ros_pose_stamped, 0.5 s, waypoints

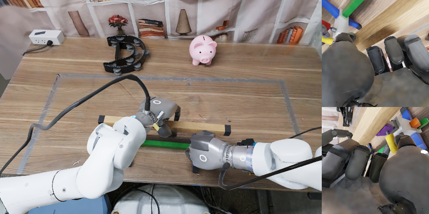R 380 -120 138, 70 -5 -71, -5 -100 1, 13, tips -34 -153 231, -34 -175 231, -9 -140 134, 11 -142 126, 27 -153 114. L 425 -36 175, 0 -25 -97, 100 -6 1, 27, tips -40 151 227, -39 186 228, -13 148 138, 9 151 137, 24 157 119. Camera 111 -3 786, 53 2 -85, 3 -100 0
right_pose: {position: {x: 0.3798, y: -0.1197, z: 0.1385}, orientation: {x: 0.924, y: -0.023, z: 0.380, w: 0.016}}
right_gripper: {position: 0.0135}
right_thumb: {thumb_x: -0.0338, thumb_y: -0.1531, thumb_z: 0.2309}
right_index: {index_x: -0.0338, index_y: -0.1749, index_z: 0.2311}
right_middle: {middle_x: -0.0086, middle_y: -0.1399, middle_z: 0.1340}
right_ring: {ring_x: 0.0111, ring_y: -0.1421, ring_z: 0.1262}
right_little: {little_x: 0.0272, little_y: -0.1526, little_z: 0.1139}
left_pose: {position: {x: 0.4251, y: -0.0359, z: 0.1752}, orientation: {x: 0.722, y: 0.680, z: -0.089, w: 0.091}}
left_gripper: {position: 0.0268}
left_thumb: {thumb_x: -0.0396, thumb_y: 0.1506, thumb_z: 0.2270}
left_index: {index_x: -0.0392, index_y: 0.1862, index_z: 0.2276}
left_middle: {middle_x: -0.0130, middle_y: 0.1484, middle_z: 0.1383}
left_ring: {ring_x: 0.0090, ring_y: 0.1508, ring_z: 0.1373}
left_little: {little_x: 0.0240, little_y: 0.1573, little_z: 0.1194}

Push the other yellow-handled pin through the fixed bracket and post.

right_pose: {position: {x: 0.3918, y: -0.1209, z: 0.1388}, orientation: {x: 0.925, y: -0.026, z: 0.378, w: 0.009}}
right_gripper: {position: 0.0000}
right_thumb: {thumb_x: -0.0338, thumb_y: -0.1530, thumb_z: 0.2309}
right_index: {index_x: -0.0338, index_y: -0.1750, index_z: 0.2311}
right_little: {little_x: 0.0271, little_y: -0.1528, little_z: 0.1138}
left_pose: {position: {x: 0.4237, y: -0.0368, z: 0.1751}, orientation: {x: 0.724, y: 0.679, z: -0.089, w: 0.085}}
left_gripper: {position: 0.0000}
left_thumb: {thumb_x: -0.0396, thumb_y: 0.1505, thumb_z: 0.2270}
